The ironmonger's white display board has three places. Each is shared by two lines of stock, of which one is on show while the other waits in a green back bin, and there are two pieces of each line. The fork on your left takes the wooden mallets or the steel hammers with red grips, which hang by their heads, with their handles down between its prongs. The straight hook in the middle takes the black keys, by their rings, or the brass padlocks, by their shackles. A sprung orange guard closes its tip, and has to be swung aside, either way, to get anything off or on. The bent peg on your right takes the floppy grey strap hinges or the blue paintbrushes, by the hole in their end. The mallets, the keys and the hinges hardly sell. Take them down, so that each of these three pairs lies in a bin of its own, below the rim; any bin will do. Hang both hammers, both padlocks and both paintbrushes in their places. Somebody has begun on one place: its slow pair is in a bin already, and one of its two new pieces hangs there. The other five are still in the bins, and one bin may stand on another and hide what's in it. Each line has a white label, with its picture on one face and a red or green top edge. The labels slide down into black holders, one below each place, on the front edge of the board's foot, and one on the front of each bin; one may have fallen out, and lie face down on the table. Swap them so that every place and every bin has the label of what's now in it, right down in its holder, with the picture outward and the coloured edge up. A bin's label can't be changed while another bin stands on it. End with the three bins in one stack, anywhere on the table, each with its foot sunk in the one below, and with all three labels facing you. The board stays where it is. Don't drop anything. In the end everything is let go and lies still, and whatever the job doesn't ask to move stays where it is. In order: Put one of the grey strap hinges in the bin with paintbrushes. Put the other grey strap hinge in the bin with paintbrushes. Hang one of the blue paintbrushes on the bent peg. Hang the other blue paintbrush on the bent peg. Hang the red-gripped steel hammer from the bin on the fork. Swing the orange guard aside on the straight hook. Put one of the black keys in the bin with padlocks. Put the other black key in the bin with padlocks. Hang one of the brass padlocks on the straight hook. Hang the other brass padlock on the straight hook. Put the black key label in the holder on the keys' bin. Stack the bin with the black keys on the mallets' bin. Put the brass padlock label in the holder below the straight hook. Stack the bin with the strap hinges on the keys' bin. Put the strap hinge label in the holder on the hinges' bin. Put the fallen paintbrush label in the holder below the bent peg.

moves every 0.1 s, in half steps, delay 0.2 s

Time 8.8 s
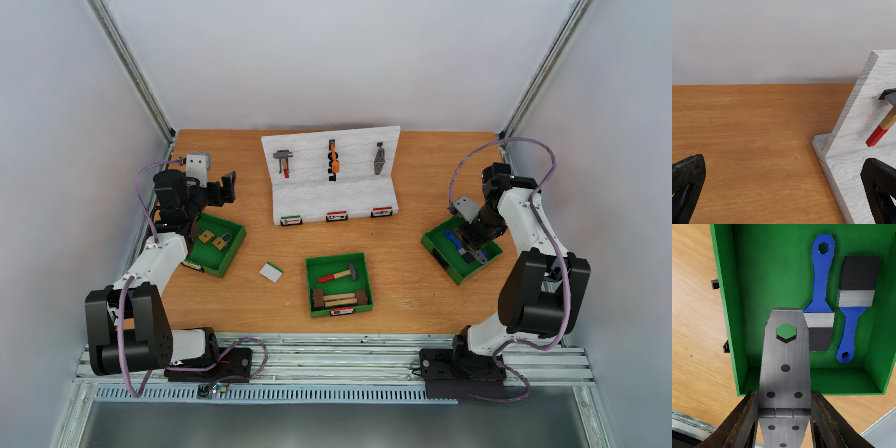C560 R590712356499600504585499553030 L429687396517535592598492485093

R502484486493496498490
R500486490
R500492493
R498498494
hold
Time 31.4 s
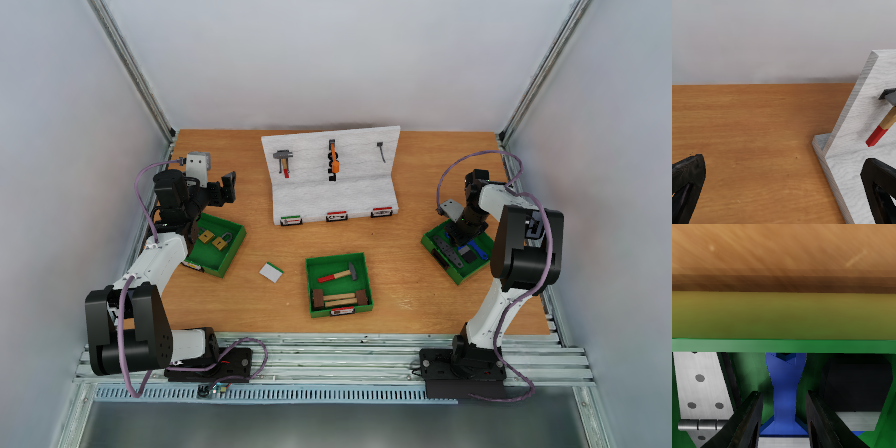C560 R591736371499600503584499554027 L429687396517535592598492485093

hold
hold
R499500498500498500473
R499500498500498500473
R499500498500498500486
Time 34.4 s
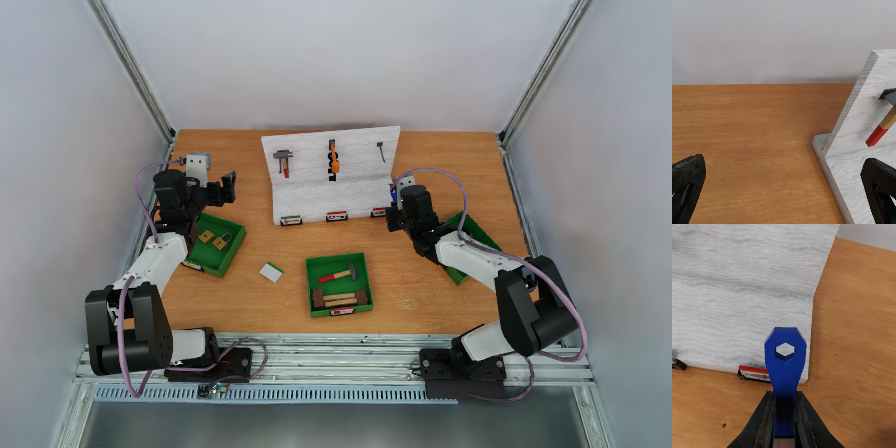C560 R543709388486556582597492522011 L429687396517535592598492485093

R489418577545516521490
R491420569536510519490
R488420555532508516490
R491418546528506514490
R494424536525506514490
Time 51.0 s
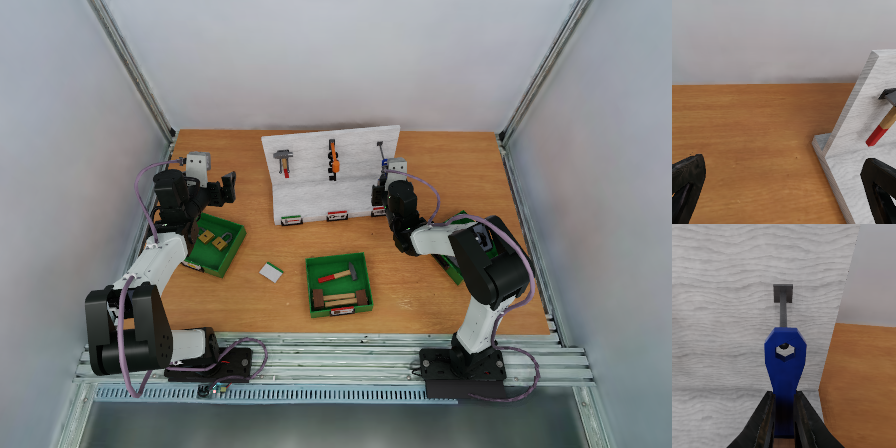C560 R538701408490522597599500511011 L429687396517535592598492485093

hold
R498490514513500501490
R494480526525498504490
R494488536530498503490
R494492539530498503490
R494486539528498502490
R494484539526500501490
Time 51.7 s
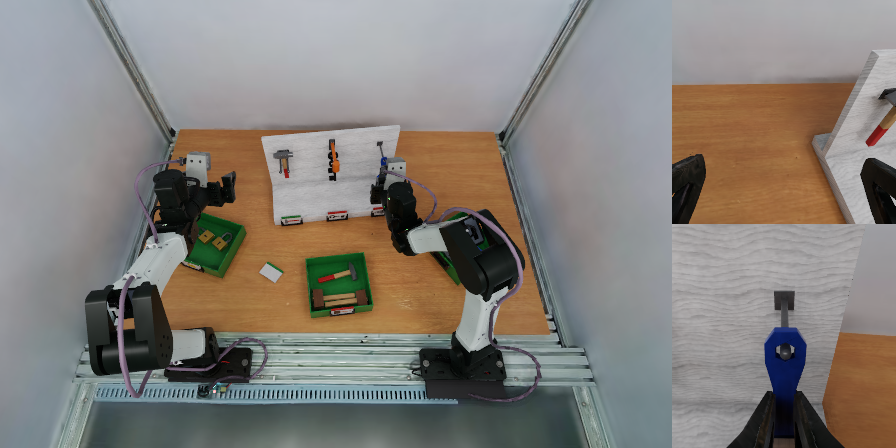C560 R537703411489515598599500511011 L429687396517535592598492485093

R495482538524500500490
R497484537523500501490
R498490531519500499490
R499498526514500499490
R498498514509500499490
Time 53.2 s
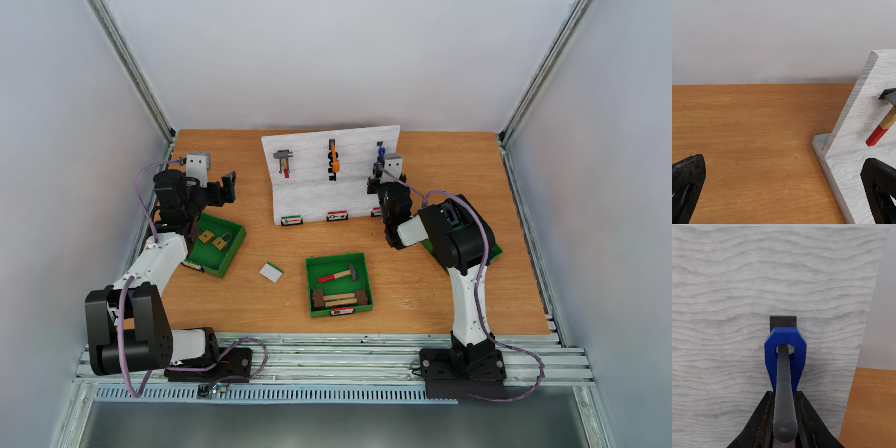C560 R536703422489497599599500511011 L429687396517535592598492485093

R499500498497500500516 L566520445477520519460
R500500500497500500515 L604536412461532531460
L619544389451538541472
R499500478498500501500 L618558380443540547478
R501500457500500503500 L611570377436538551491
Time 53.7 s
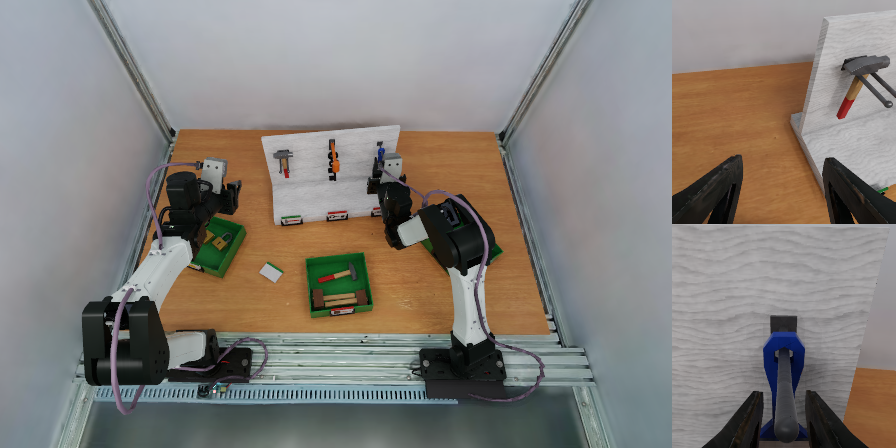C560 R536703422489497599599499511026 L441690388525545586596497473042

R504504438 L603578373436536554500
R510498421 L598582369434534555500
R516484407502508513500 L595586369434534558500
R530476394500518524500 L591584370434532558500
R552478408492534540500 L587574372437530556500
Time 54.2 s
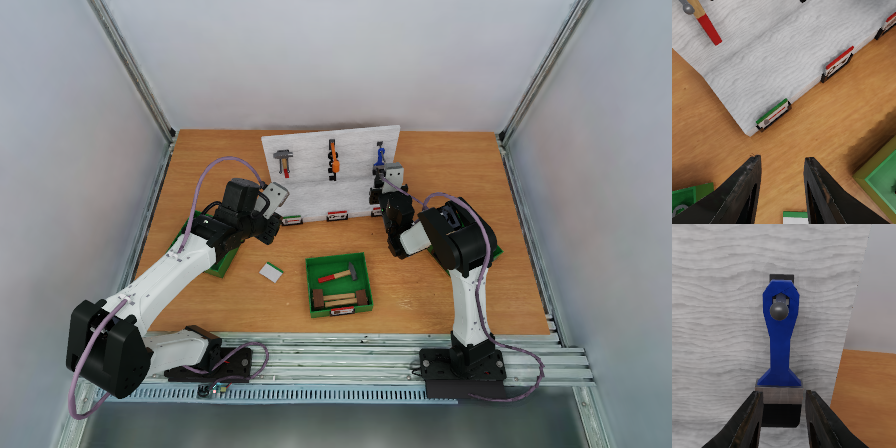C560 R537708415488502599599498512026 L470699366532576556581508442027

R571484428486548555500 L581566374438528555500
R586494448479558562500 L565554389446524549500
R594518449468562565500 L550544402453520544500
R597542447463562564500 L528532420463512537500
R600556440457562563500 L517522435468508531500
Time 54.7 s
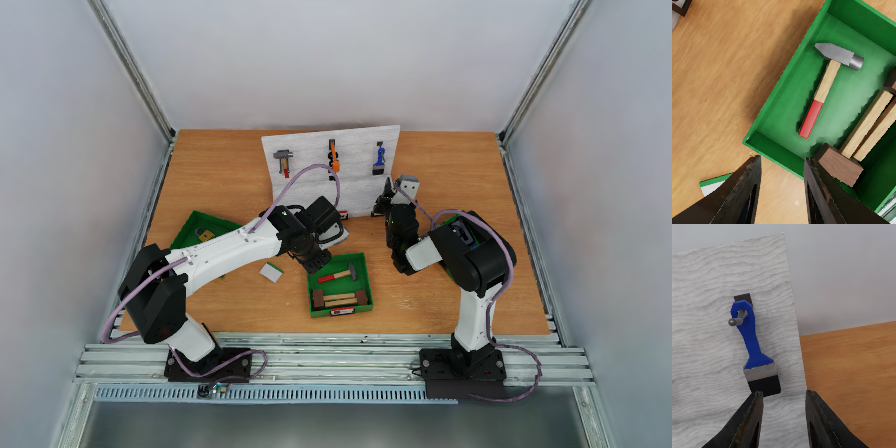C560 R545702402506505600597522493026 L494712345516597519560506420027

R599564438456562562500 L508514447475506523500
R599564435453564561500 L503510456477504519500
R597554439456566562500 L494506468482502516500
R599546438458566561500 L490502475487500512500
R598548431456566559500 L484500482490498510500
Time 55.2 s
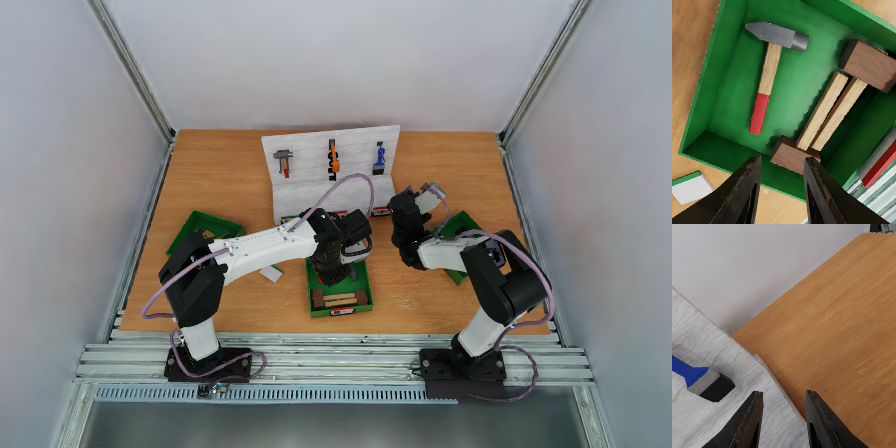C560 R558706395529532590575552458026 L501716336505600505552502415027

R594552425456564559500 L483498483491498509500
R587550422455560560500 L485498483491498509500
R580546422456558562500 L485498483491498509500
R576542420457558563500 L488498487493498507500
R568538421457556563500 L491500491495498506500
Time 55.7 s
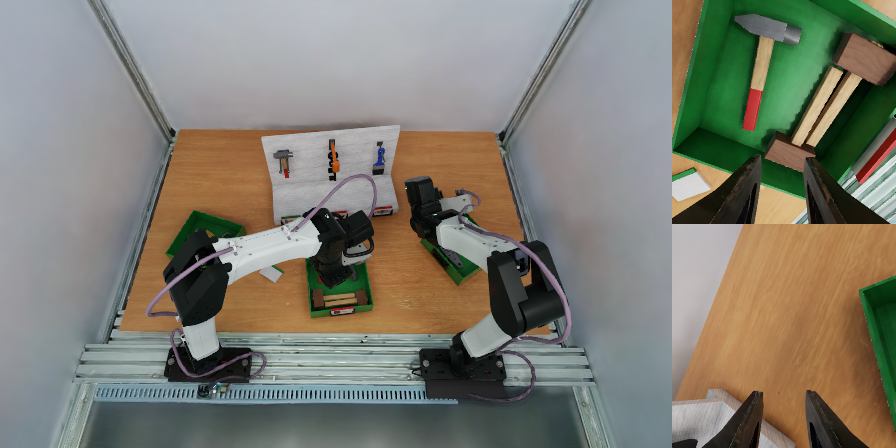C560 R575710389541561568531560426026 L501716335503600503552501415027

R564536419457554563500 L494502495
R560534419458554565500 L496502498
R556536420458552565500
R551540421455552565500
R541542423454548563500
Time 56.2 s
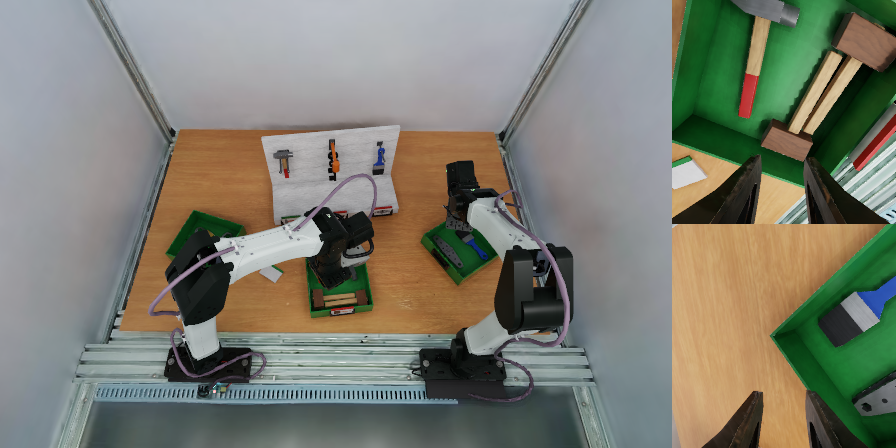C560 R591713381531585542481549415026 L499716333499600500553500415027

R533540426456544562500
R519534431461538555500
R511528437465532547500
R502522444469524540500
R496518451472520533500
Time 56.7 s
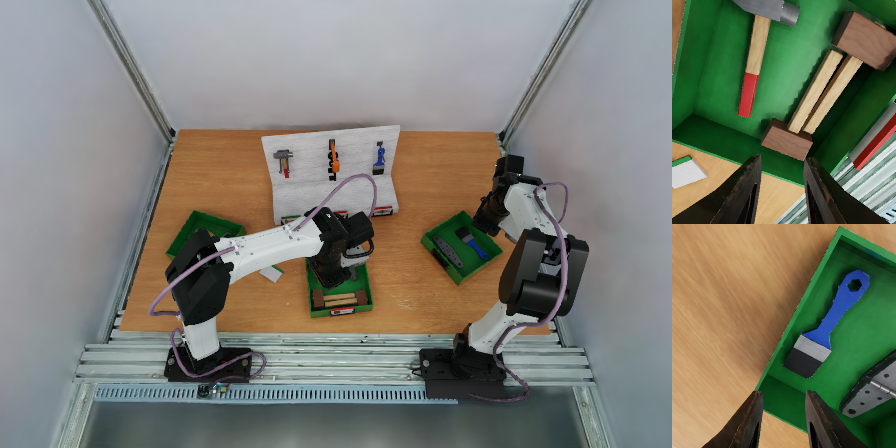C560 R604717374508598520444522420026 L499716333499600499553500415027

R491514457478514524500
R486512463480508517500
R484510467484504512500
R486510471484504509500
R487510472485504506500
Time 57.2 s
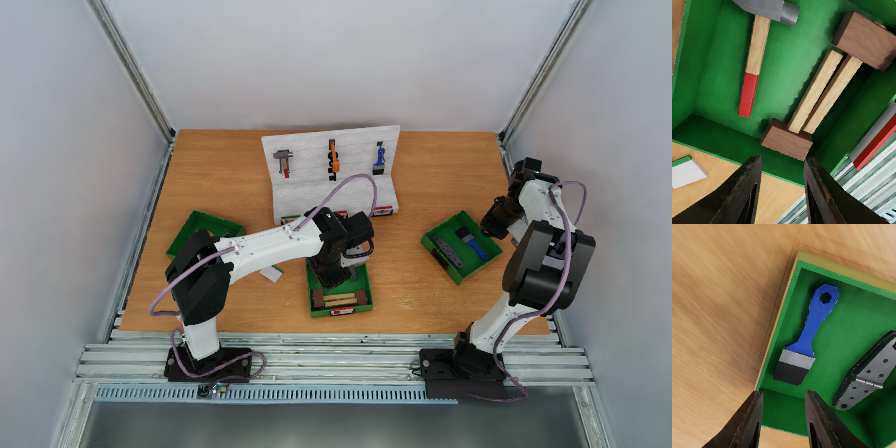C560 R606718370496599514435508425026 L499716333499600499553500415027

R490510473486504505500
R491510474488504504500
R494506482490502503500
R495506486494502502500
R497504492
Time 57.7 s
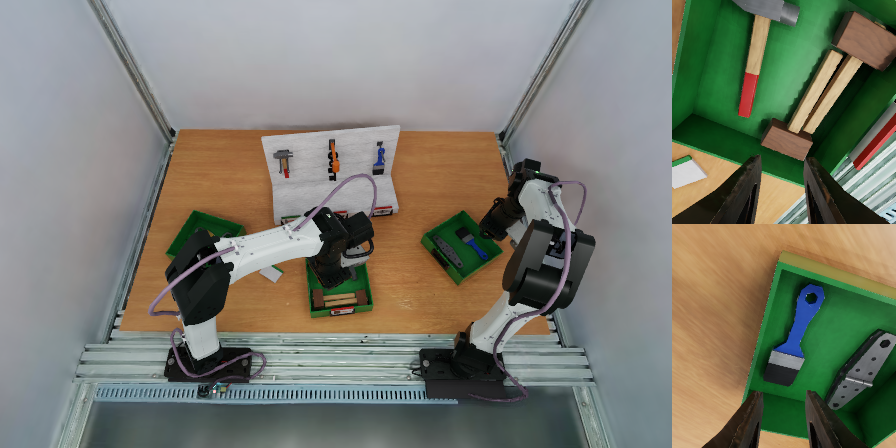C560 R605719369494599511434504425026 L499716333499600499553500415027

hold
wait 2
R504526505496500491500
R510550510494500482500
R507572507489500481500
R502584503486498481500
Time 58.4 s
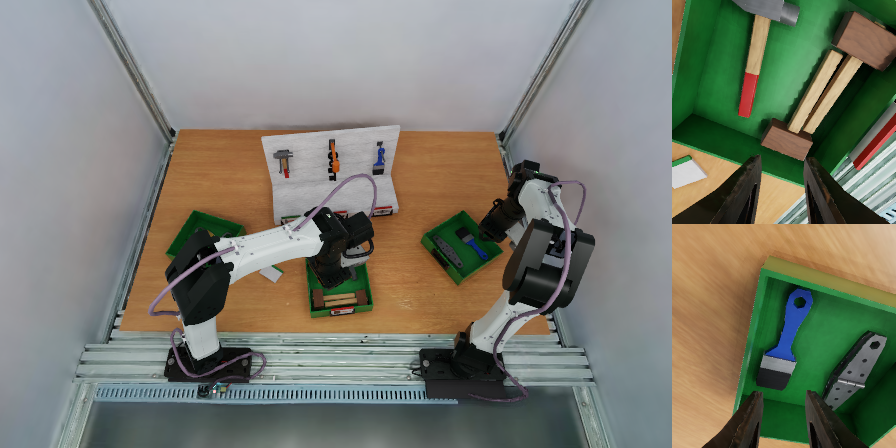C560 R605720367494600508433502426026 L499716333499600499553500415027

R500576500489498485500
R503564500495498489500
R505550496499498491500
R505542496497498492500
R504532495497498492500
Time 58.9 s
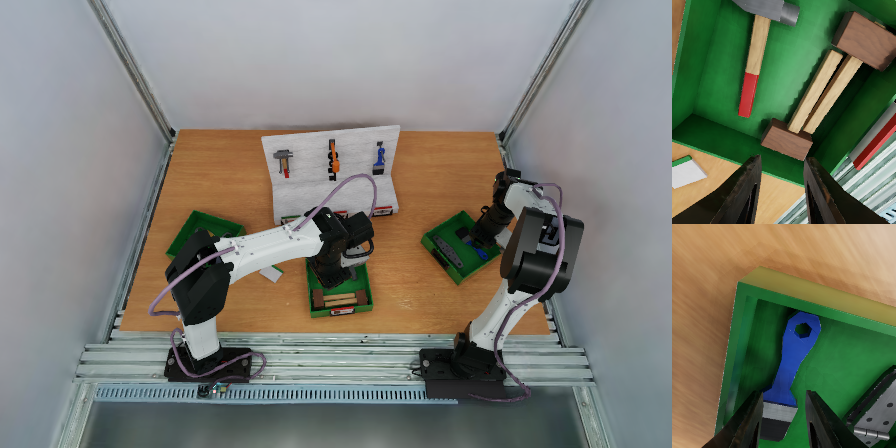C560 R604732368499600501433500425026 L499716333499600499553500415027

R504524495497498492500
R505518496498498494500
R506514498500498493500
R506514498500498493500
R506514498500498493500
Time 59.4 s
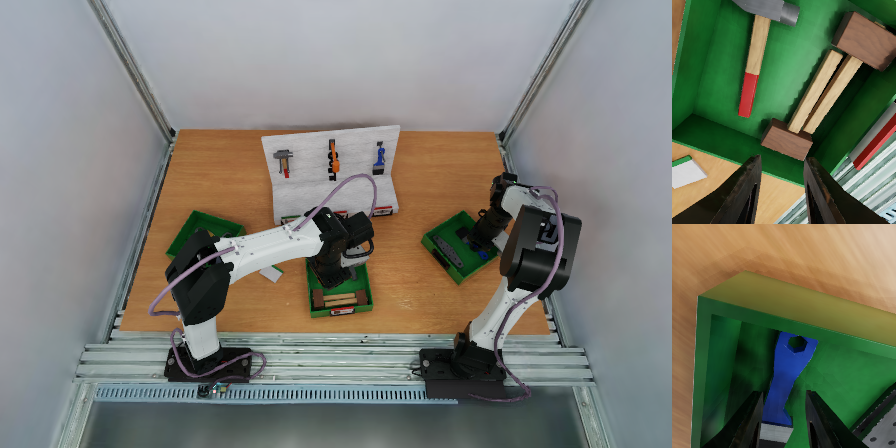C560 R603735367499600499433499425026 L499716333499600499553500415027

R506514498500498493500
R506512498498498494500
R507508500
R506504501
R504502499
hold
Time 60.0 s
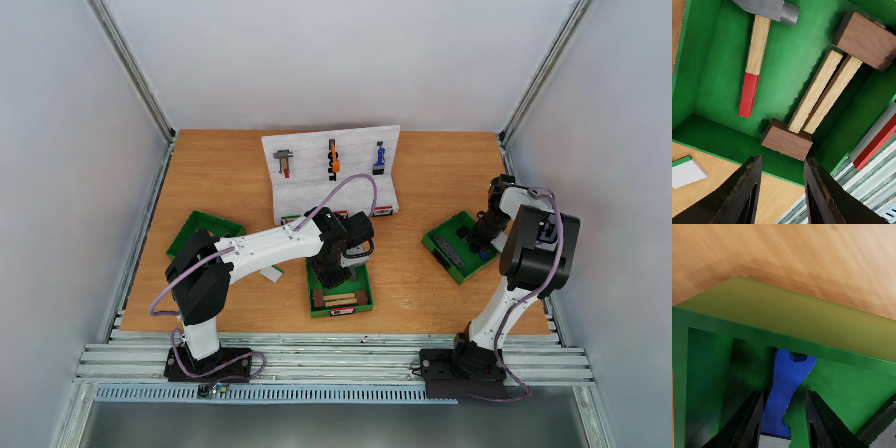C560 R604736366501600499434499425026 L499716333499600500553500415027

hold
R502500499502500499473
R502500499502500499473
R498500497500500500485
R498500497498500501489
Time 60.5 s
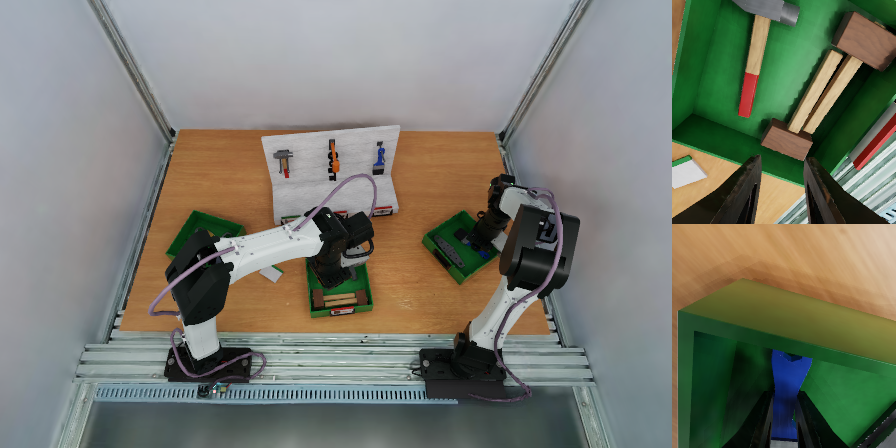C560 R604736367502600499434501425013 L499716333499600500553500415027

R498500497498500501489
R498500497498500501489
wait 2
R498470497
R496440495
R495408496
R497378502
R477372519513480488490
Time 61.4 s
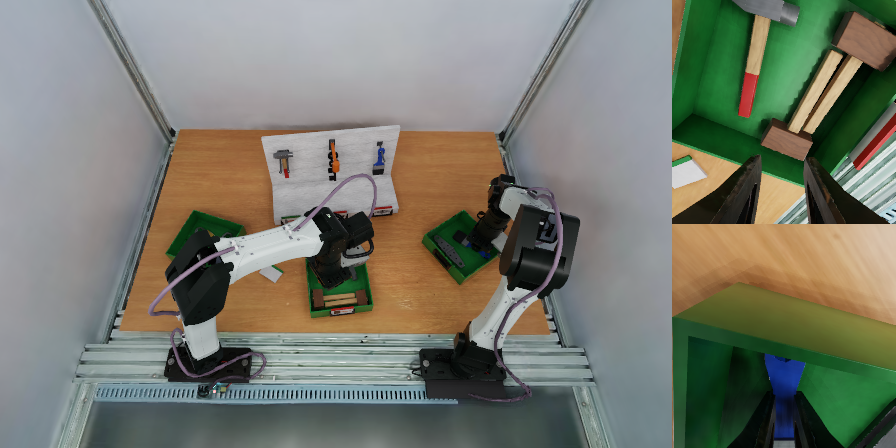C560 R604736366502600497434499425011 L499716333499600500553500415027

R454386526520462476490
R432410525520446466490
R431424531522438459490
R440438529523438456490
R446444532524438455490
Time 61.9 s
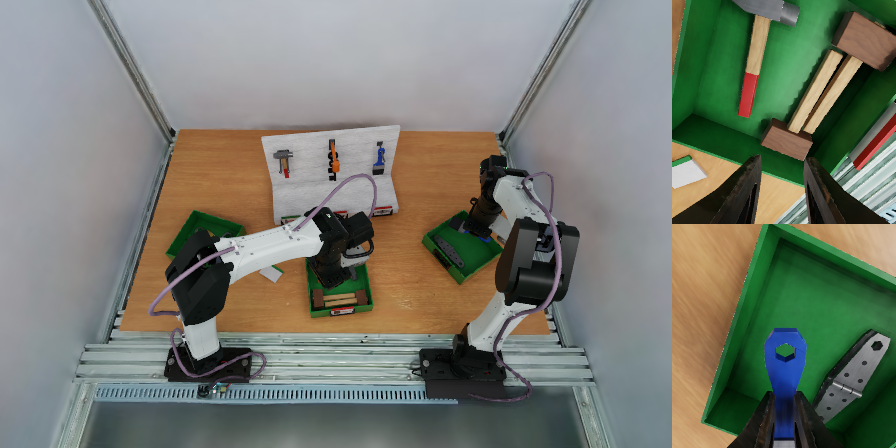C560 R597719370513599506449512415011 L499716333499600500553500415027

R448442540527438453490
R447440546532436452490
R446440549534436451490
R446440552534436451490
R444438556536436451490
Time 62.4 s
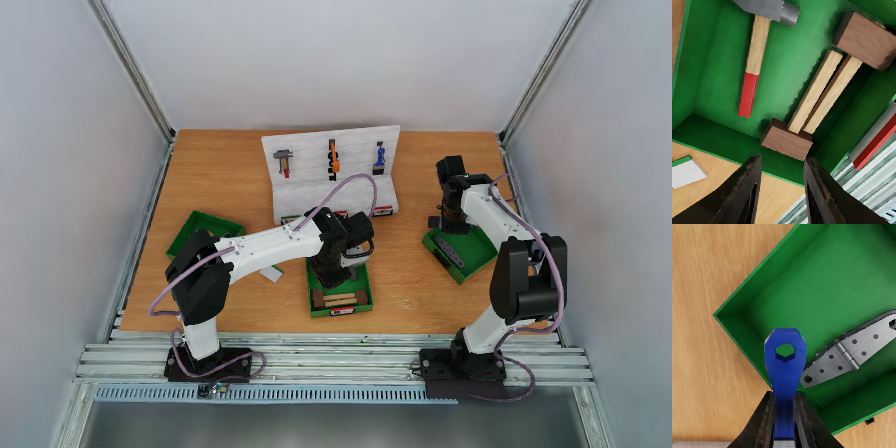C560 R583714374531592526493529405011 L499716333499600500553500415027

R444436558536434451490
R441436558539434452490
R439432562539434452490
R434430563540434453490
R431428565540434453490
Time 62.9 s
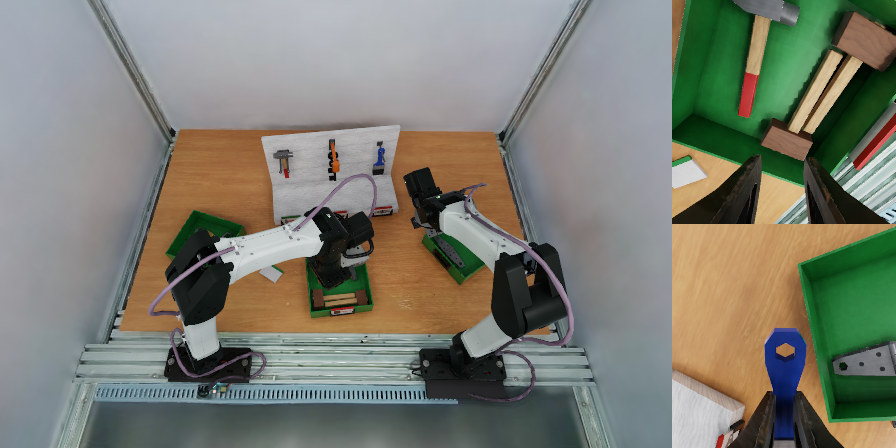C560 R571710380537577552541537417011 L499716333499600500553500415027

R427428563543432454490
R424426562543432454490
R421424562544432455490
R418420564545430457490
R414422565545430457490
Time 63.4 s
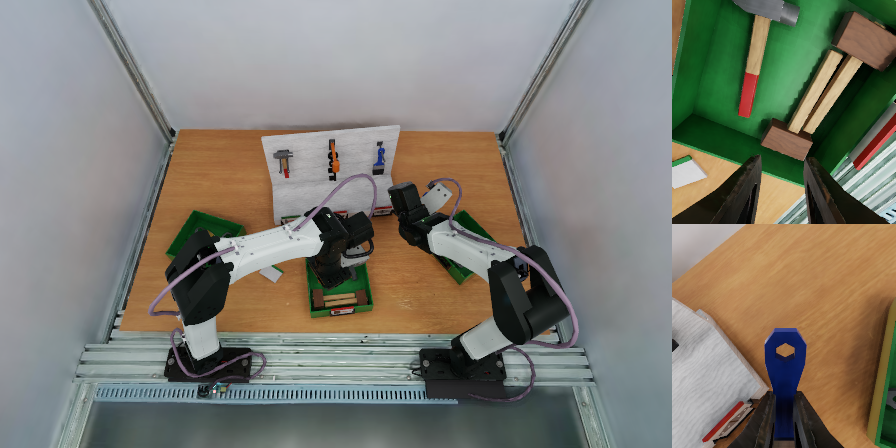C560 R559709386528559575580529447011 L499716333499600500553500415027

R406430561544426458490
R404440558539426459490
R404446552538428460490
R418450554533440471490
R434454558529454482490
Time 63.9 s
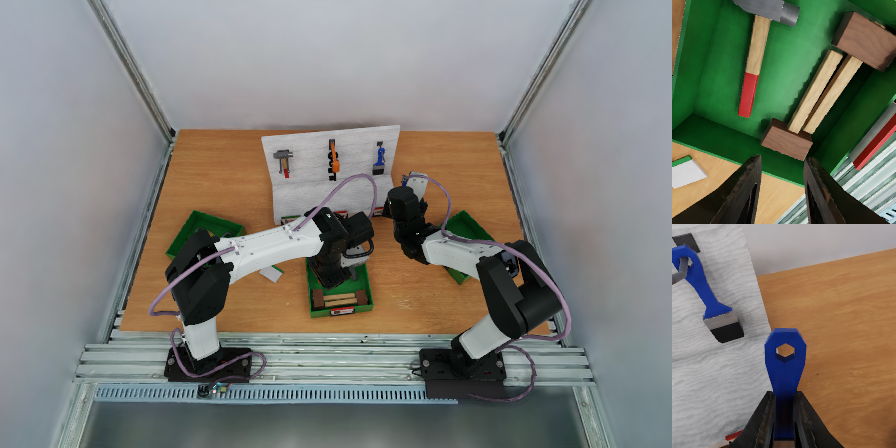C560 R548705394509541591598510486011 L499716333499600500553500415027

R451460555524468492490
R464456556523478501490
R470438551523486508490
R472426543524488510490
R474422536523490511490
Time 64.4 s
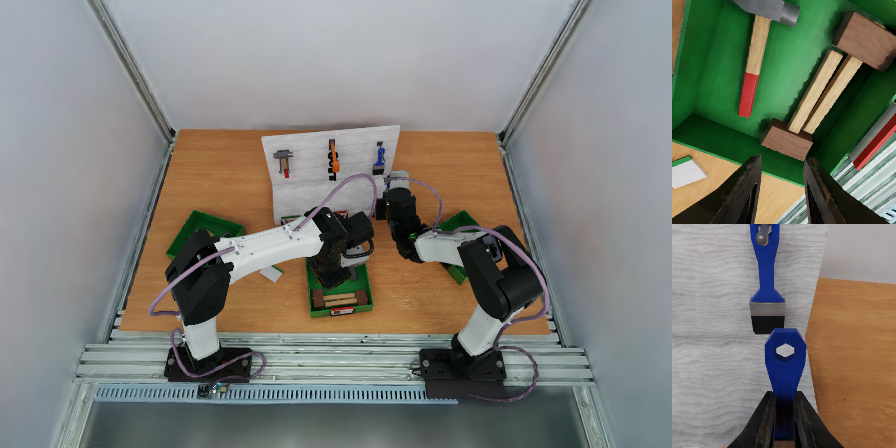C560 R541710399495539592600496507011 L499716333499600500553500415027

R476428532523490511490
R477430529521492512490
R478430531521492512490
R482438526519494509490
R489458515512496506490
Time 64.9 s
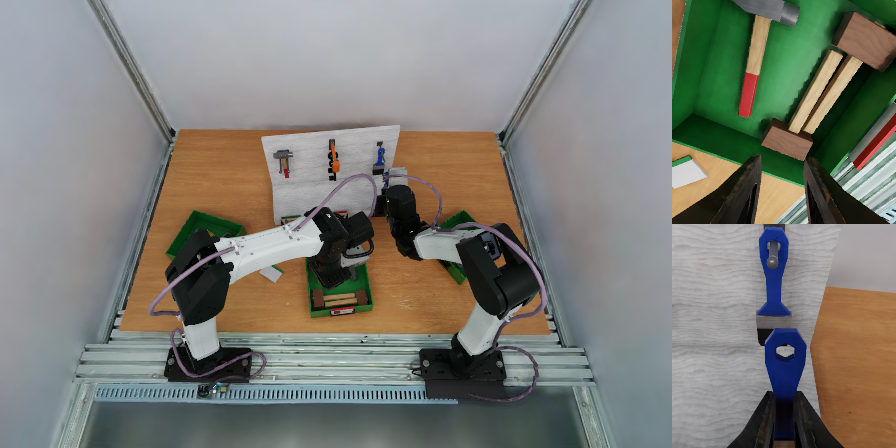C560 R540707402493536593600497509011 L499716333499600500553500415027

R495482506507498502490
R500496500
hold
hold
R502504499
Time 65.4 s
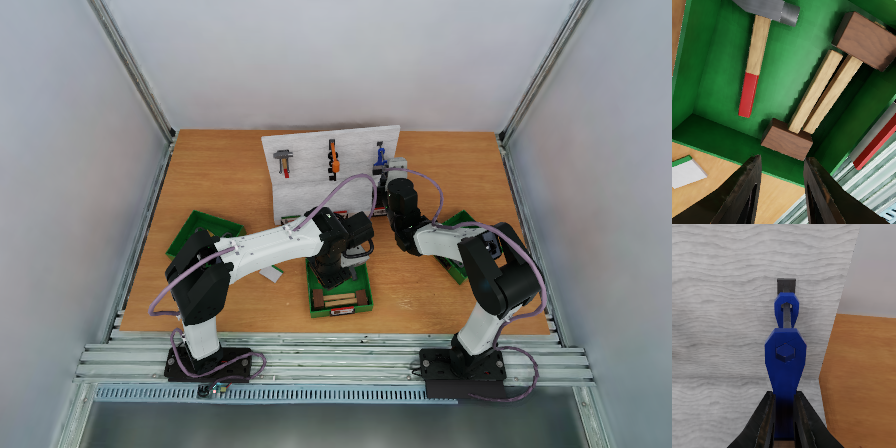C560 R537700405489528595599500511011 L499716333499600500553500415027

R500504497
R500504497
R502504499
R500504497
R500504497
R502504499
R501504504
R500504510500500500490
R499506513
R499508518
R499506518
R498500514
R497496510
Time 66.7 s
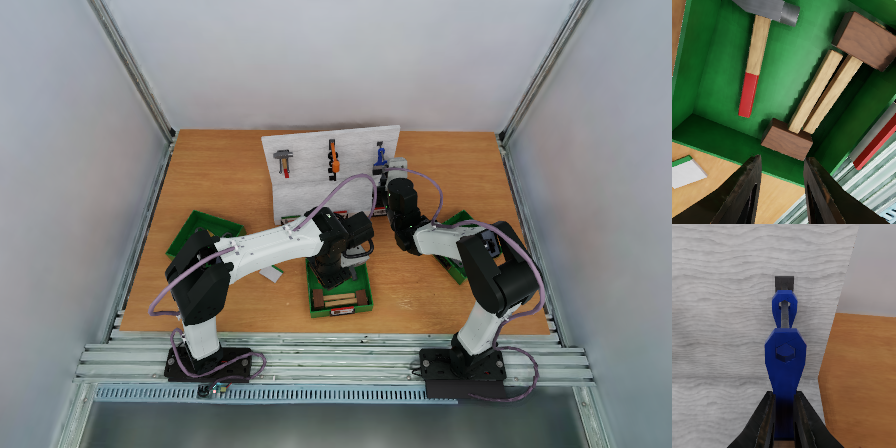C560 R538701406490529595599500511011 L499716333499600500553500415027

R496494508
R496494508
R496494508
R496494508
R498498507
hold
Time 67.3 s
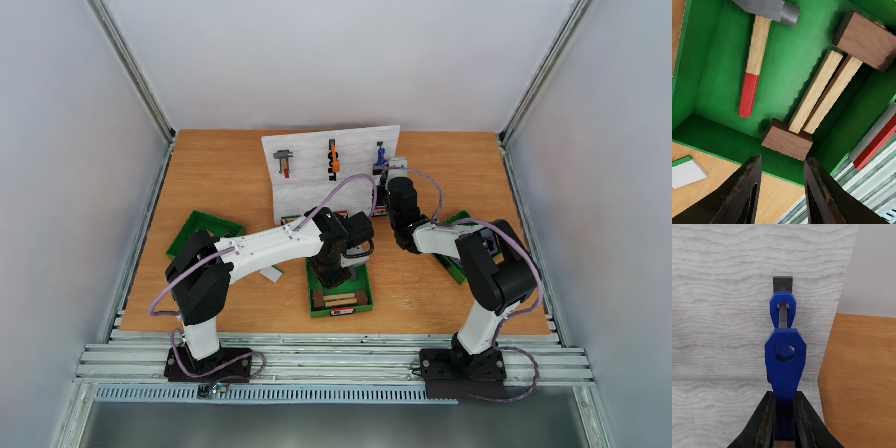C560 R538701407490528595599500511011 L499716333499600500553500415027

hold
hold
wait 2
R498480514520500503490
R494462529542500507490
R495470538549500506490
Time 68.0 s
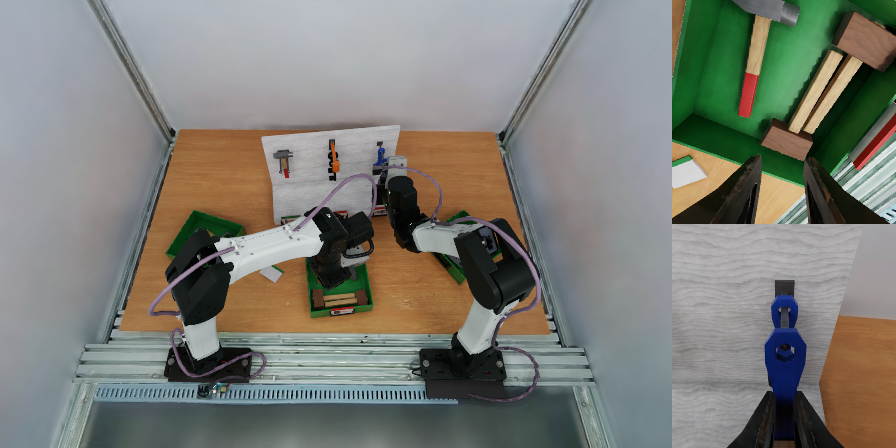C560 R537701408489527596599500512011 L499716333499600500553500415027

R494474536552500507490
R497474530547500507490
R498476524545500507490
R498482521534500505490
R499492518525500504490
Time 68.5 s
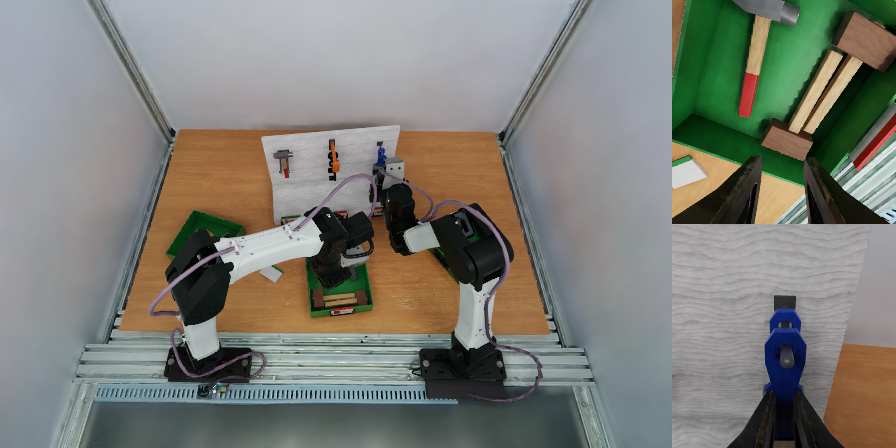C560 R537703414489507599599499511011 L499716333499600500553500415027

R500494510514500502490
R501498504506500501490
hold
hold
hold
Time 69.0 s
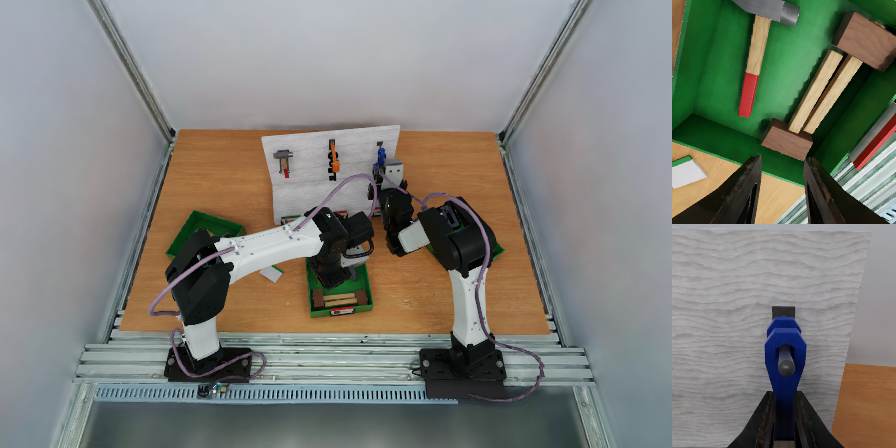C560 R537704418489496599599499511011 L499716333499600500553500415027

hold
R500500497500498500516
R499500498500498500516
R499500498500498500515
hold
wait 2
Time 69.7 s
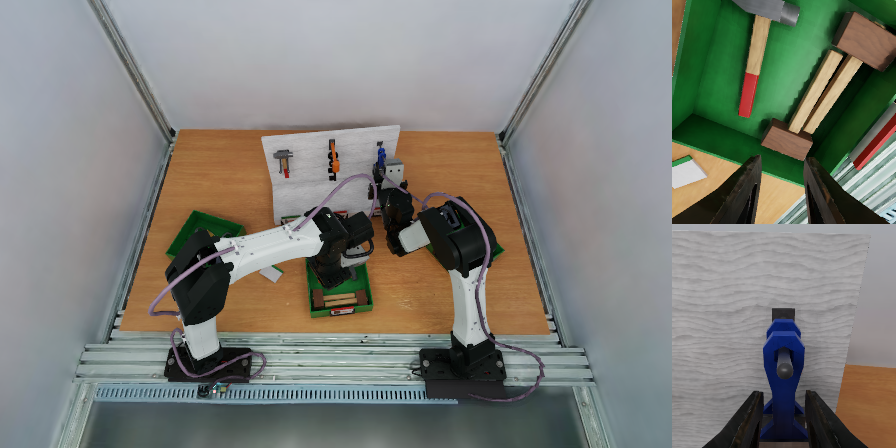C560 R537703418489495599599499511026 L499716333499600500553500415027

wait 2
R502504479
R502506459499502498500
R505508439 L510508525498516504500
R509502431 L520516547495530511500
R541478413488504501500 L526520560495540514500
R579466401477506502500 L518532561491542519500
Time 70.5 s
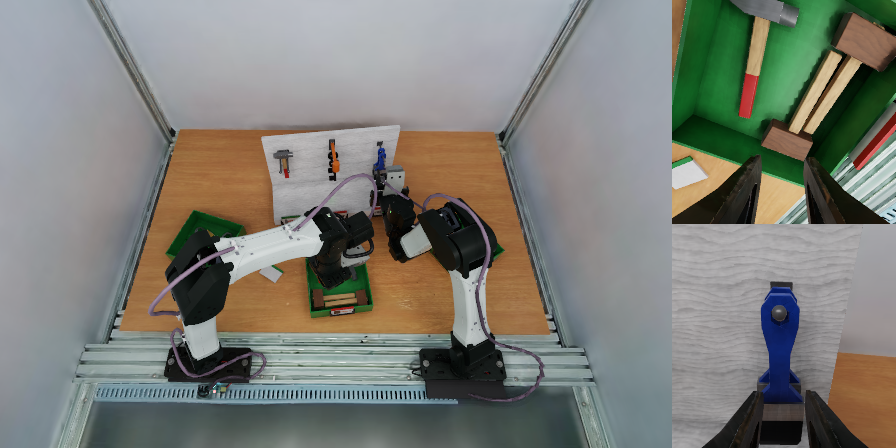C560 R538708413488499599599498512026 L500715334500600500551500414027

R625458424460508499500 L499534543491536521500
R649462461446508497500 L492524530490532520500
R635502506436504494500 L490516517492522516500
R601554520427498491500 L485514511492514513500
R550576531432490495500 L481516504493508510500
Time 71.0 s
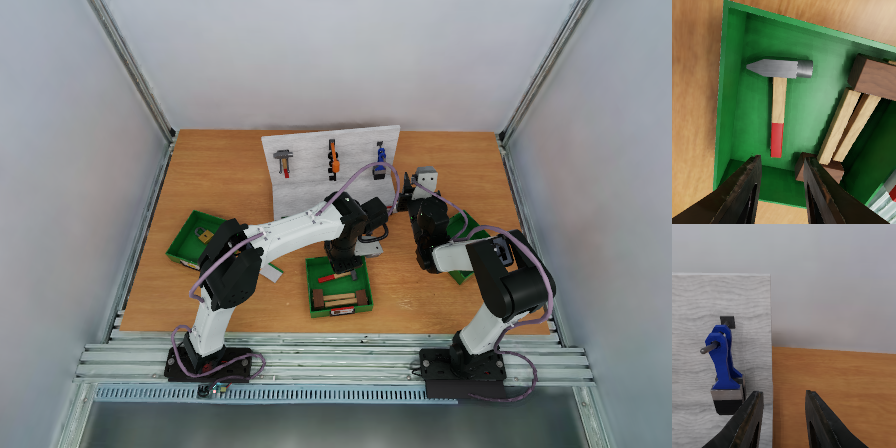C560 R558692401495506600600499505026 L507718344495600500533501406027

R523576525440488496500 L482516503494504509500
R515564517454490499500 L485516503494502509500
R513552515463494497500 L485516503494502509500
R507540507474496499500 L487516502496502508500
R500530503482496499500 L492512503496502505500
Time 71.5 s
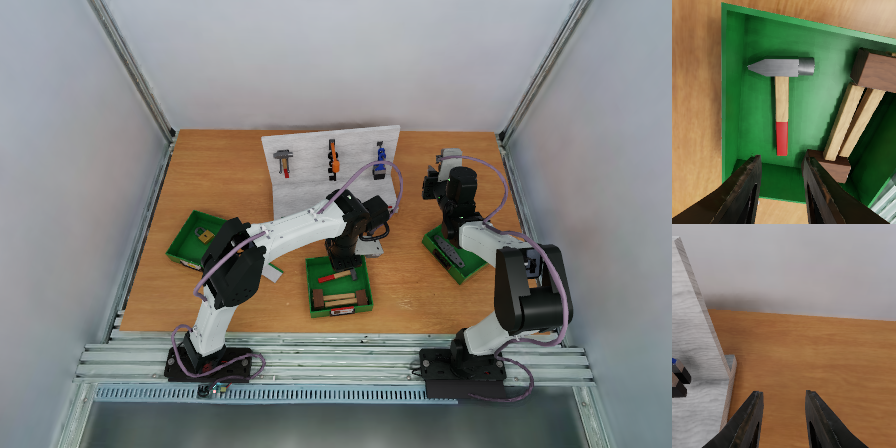C560 R571695407495533594600498506026 L506718344493600499529501404027

R496522501487496499500
R497516502492498499500
R500512503494500499500
R501510504
R500510503
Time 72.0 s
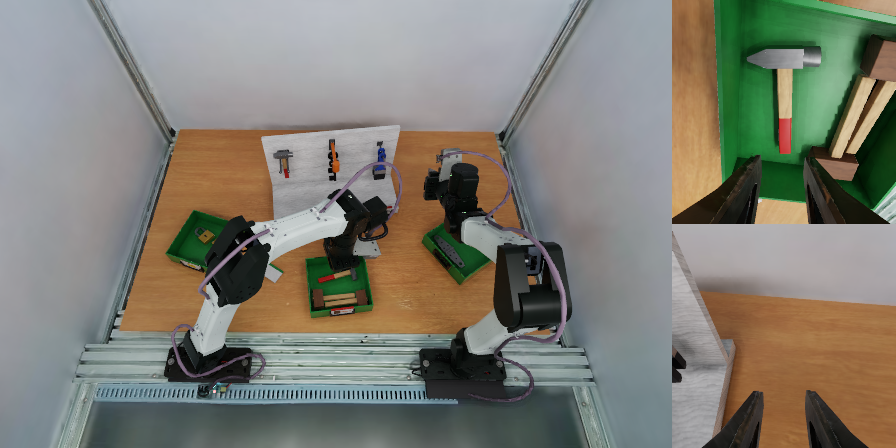C560 R571698407493540591600499508026 L504720345490599497528500404027

R500506503
hold
hold
hold
hold
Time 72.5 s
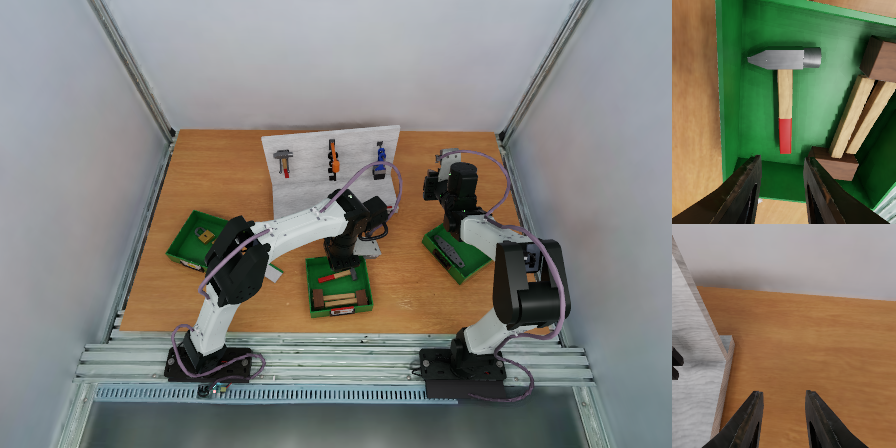C560 R571700407493542591600499508026 L504720345490599497528500404027

L510526503502498496500
L517552507505498494500
L514572505504498495500
L506586498
L501580494500498500500
L501566494500498500500
L502552496
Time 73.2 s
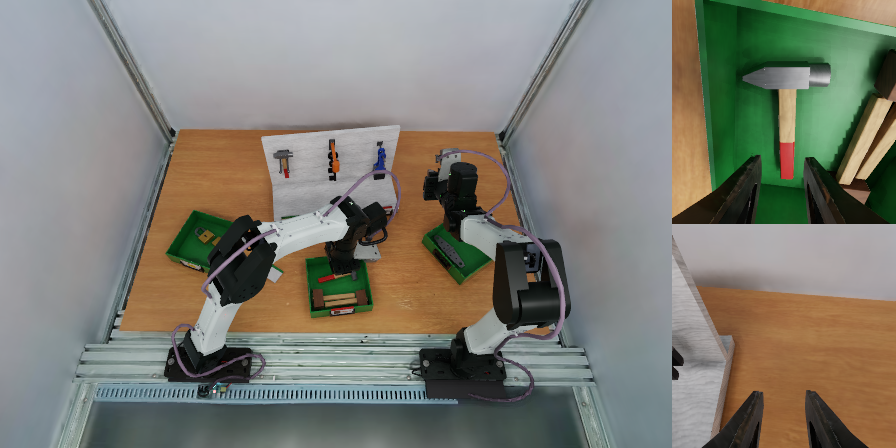C560 R571700407493542591600499508026 L505728345491600498528500404027

L500546493500498500500
L496536491
L495526489
L496520491
L496516491
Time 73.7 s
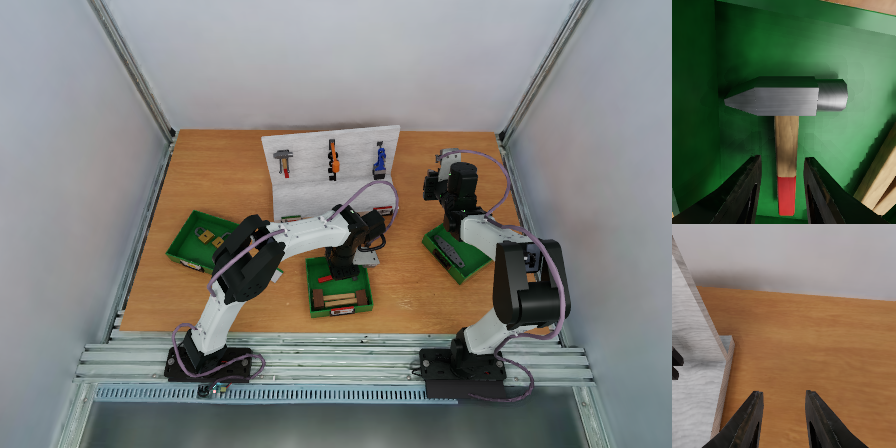C560 R571700407493542591600499508026 L505734345490600498528500404027

L496514491
L496514491
L496512491
L501504494
L502500496
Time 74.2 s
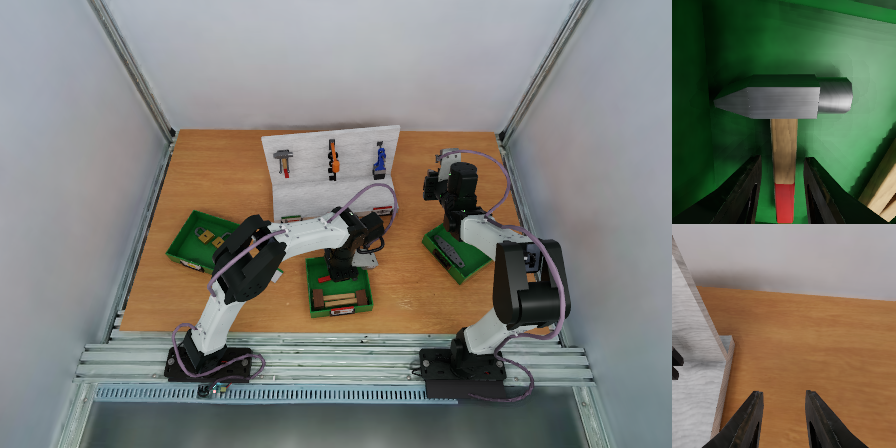C560 R571700407493542591600499508026 L504736345490599497528500404027

L503498498
hold
R500498500500500500509 L502498499500500500473
R500498500500500500509 L502498499500500500473
R500498500500500500506 L500498500500500500486
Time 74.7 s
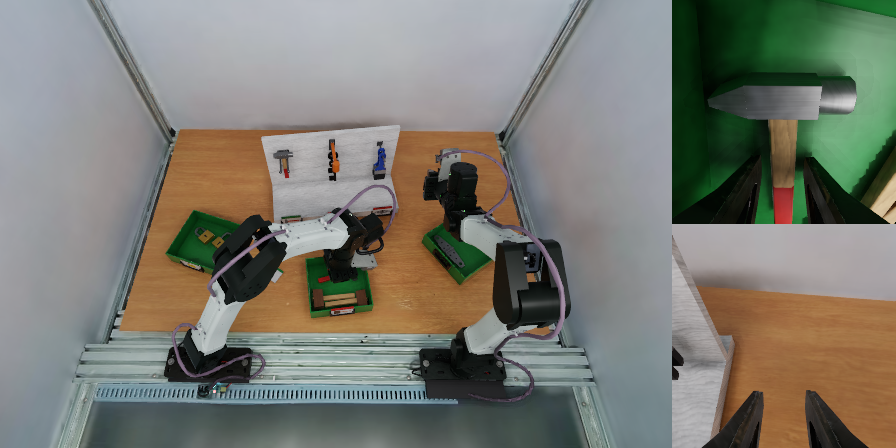C560 R571700407493542591600499508027 L504737344490599497529500404021

L500498500498500501489
L500498500498500501489
L500498500498500501489
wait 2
L500466500
L497436500
R470484480497498500500 L500406500500500500490
R439468458493496500500 L500386500
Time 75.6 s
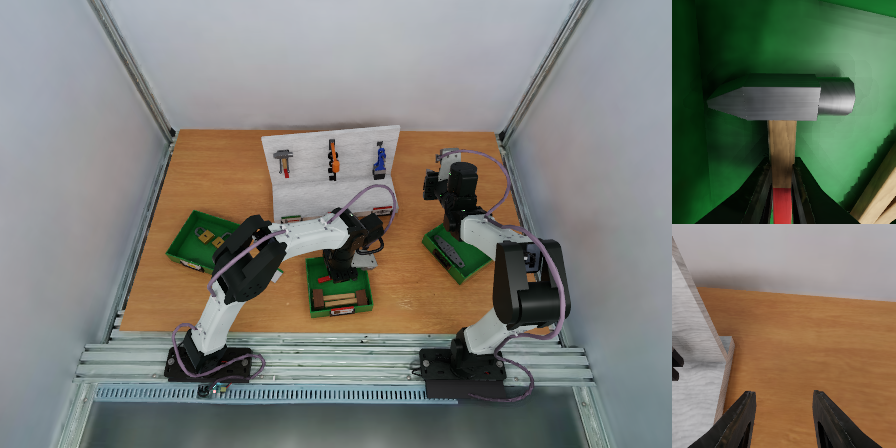C560 R571700408493542591600499508034 L504736344489599497529500404012

R403446435490494500500 L483386500519488486490
R378424421488494501500 L467388502538474475490
R372424423487498502500 L452394505553462464490
R377442426480502500500 L457404519565456457490
R377470436473504497500 L473420537570452454490
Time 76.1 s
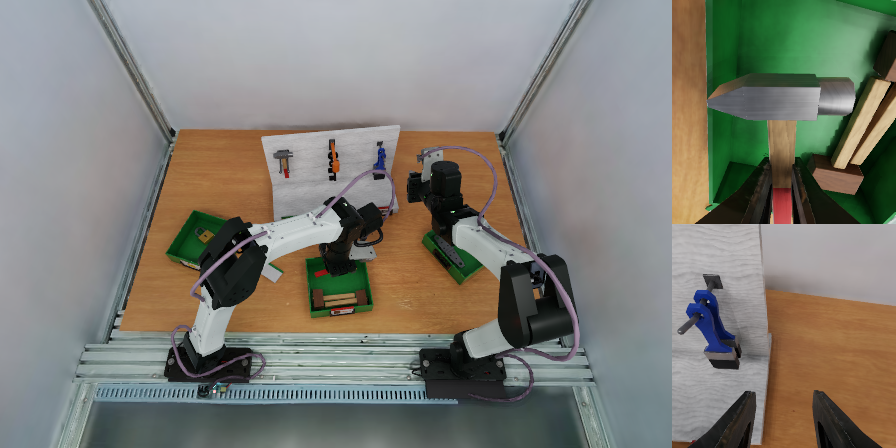C560 R554690400487543589599498516034 L500722343492600502535504406012

R380486444470504497500 L480434547572450453490
R384498463469506495500 L481438556571448451490
R388514478470506492500 L478434561574446449490
R409528490471506491500 L478426568576446447490
R428530493476506490500 L476422572579446445490
